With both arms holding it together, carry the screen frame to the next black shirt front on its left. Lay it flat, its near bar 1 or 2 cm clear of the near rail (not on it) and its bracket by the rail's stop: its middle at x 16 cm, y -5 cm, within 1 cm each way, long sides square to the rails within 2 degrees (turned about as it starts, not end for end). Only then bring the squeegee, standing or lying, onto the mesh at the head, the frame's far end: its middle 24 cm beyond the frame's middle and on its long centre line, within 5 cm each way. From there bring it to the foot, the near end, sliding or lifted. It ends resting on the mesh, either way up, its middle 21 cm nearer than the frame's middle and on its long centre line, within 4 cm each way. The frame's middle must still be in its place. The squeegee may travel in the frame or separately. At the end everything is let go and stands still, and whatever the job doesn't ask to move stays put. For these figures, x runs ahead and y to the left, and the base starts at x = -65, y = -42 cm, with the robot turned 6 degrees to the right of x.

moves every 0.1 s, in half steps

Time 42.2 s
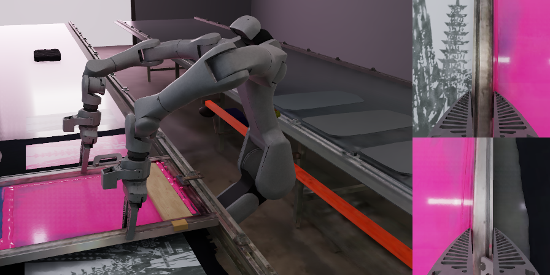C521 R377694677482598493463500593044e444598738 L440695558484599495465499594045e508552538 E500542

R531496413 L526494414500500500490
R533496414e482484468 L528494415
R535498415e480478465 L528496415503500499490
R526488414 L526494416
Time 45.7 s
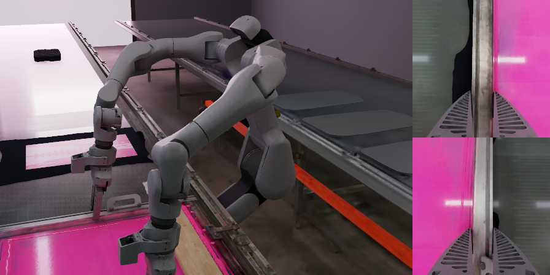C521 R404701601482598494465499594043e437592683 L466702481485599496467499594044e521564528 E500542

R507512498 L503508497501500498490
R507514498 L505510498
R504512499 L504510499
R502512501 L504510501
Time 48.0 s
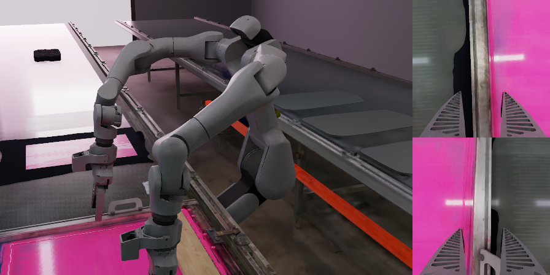C521 R406697601484599494465500594082e437589684 L468698482488599497474500597082e524561528 E500542

R487412525 L508414537501524498500
R488412534 L509418546499530497500
R489430543498500506500 L507440558501534498506
R488448547497502508500 L506462561501536498506
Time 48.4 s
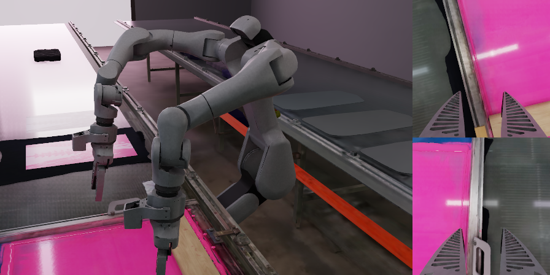C521 R406683608483598493464500593082e434579693 L471686491490600499497501600085e533553528 E500542

R489466554500502506500e496448554 L509484565501536498508
R489476555500502506500e498450552 L508496568501536498506
R493476550496502505500 L506502568501536496508
R492480552496502505500 L506502568499536496506
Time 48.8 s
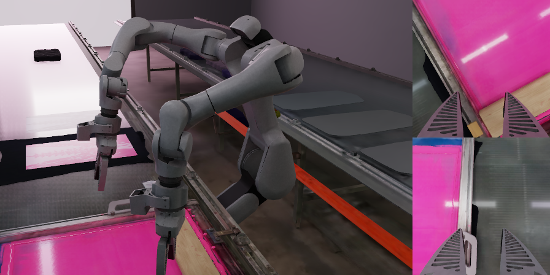C521 R406679618481598493465500594082e433571703 L474686504494600501523501597094e538551528 E500542

R489482554498502506500 L508504567499536496508
R493484550498502506500e509460548 L506504568499538496506
R491486548498502506500e511458542 L506504566499538497509e511502500
R490478539497502508500 L508506567499538496507e511506498
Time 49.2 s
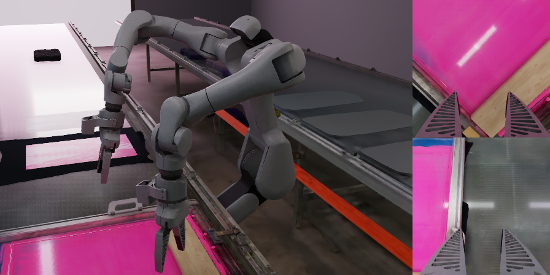C521 R407678628479597492466500594082e435566713 L475687517497600501548501588103e539549528 E500542

R491482537498502506500 L513508570502536494508
R492486535 L521512567500536494505
R491488531e512470526 L515508567499536496500
R493490527499500504500e512466521 L511506565499536496500
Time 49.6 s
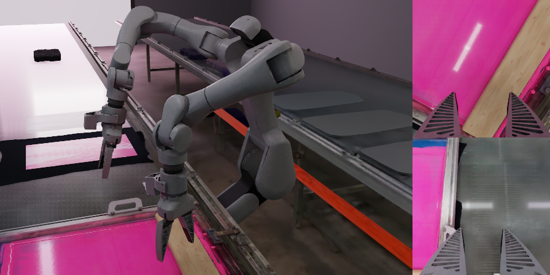C521 R406676635478597492466500594082e436563719 L478689530501600501569498573108e538549529 E500542

R492486516 L513506564500538494500
R493490513 L517510565500538494500e482502502
R493494508 L517510565498538493500e481508500
R492496504 L524512570501536492500
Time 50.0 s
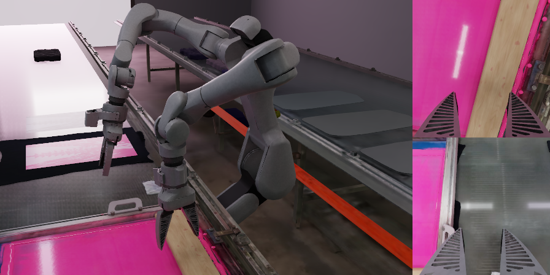C521 R407675637478597491467501594082e437560721 L480691544505600500586496551108e533548530 E500542

R493496502e506478496 L525512562501534492500
R493496502e506474494 L516508557499532496500
R494492498 L511506540499524497500
L507506528499518497500
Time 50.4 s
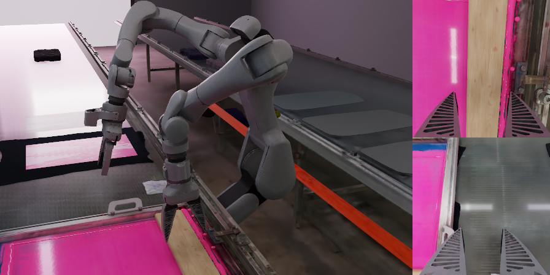C521 R406675637476597491466500594082e437558720 L483692554508600499594493534108e528547531 E500542

L502502513498508499500e494512498
Le504514495
L509502499
L503500497
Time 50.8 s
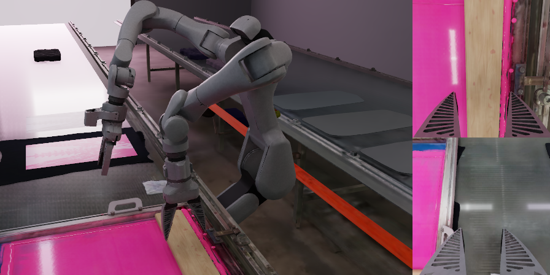C521 R405675637476597491466500594082e438557720 L483693555508600498595493532108e527548531 E500542

hold
hold
hold
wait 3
L502514501
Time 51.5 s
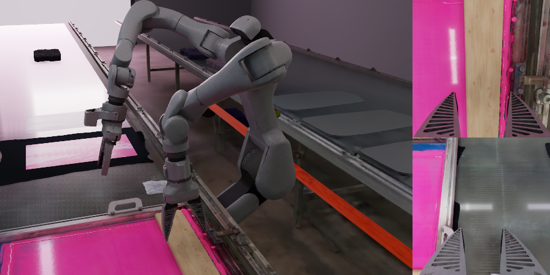C521 R405675637476597491466500594082e438557720 L483693555508600498595493532108e527548531 E500542

L504528501500502500500
L506534500
L506532502
L503524503
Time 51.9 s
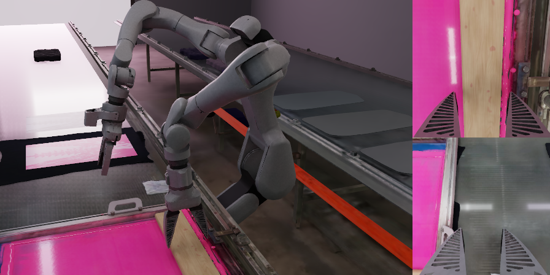C521 R405675637476597491466500594082e438557720 L484699554509600497595492531108e525552530 E500542

L501520503e500522494
L499518502e503522492
L508518501
L504512499
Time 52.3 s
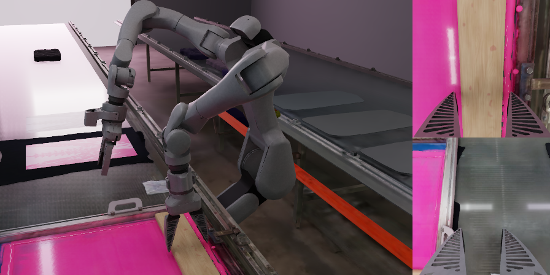C521 R405675637476597491466500594082e438557720 L485702555509600498595492531108e524555529 E500542

L500510500
L498510499
L500512500
L497512501
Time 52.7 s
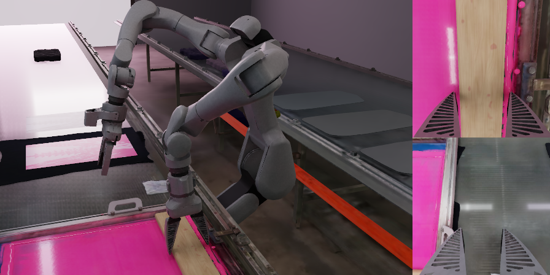C521 R405675637476597491466500594082e438557720 L485704554509600497595492531108e523556529 E500542

L497508501
L499502502502502501494
L497500503502502501494
L497500503500500500488
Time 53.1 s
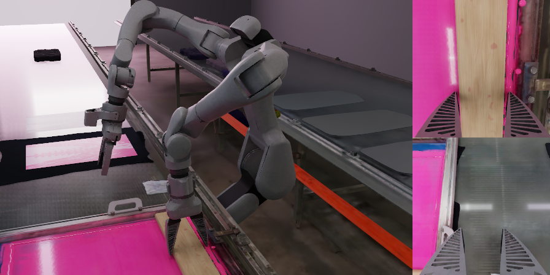C521 R405675637476597491466500594082e438557720 L485705554509600498595492531100e523557529 E500542

L499500502500500500488
L502500501500500500488
L500500500500500500488
L501500503500500500488
